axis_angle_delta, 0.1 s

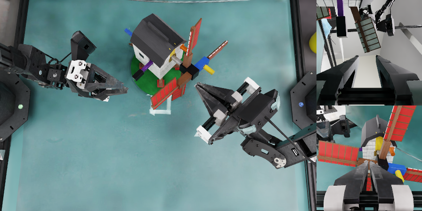R 1 -89 212, 69 70 -17, 71 -70 0, 0. L 12 87 174, -20 -95 23, 7 23 97, 26. Camera -165 -11 786, 22 2 -98, 1 -100 -2

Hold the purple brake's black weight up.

right position: 0.0 0.0 0.0; rotation: -0.21 -0.84 0.50 0.1
left position: 1.1 0.6 -2.1; rotation: 0.66 0.36 0.66 5.1; gripper: 2.6
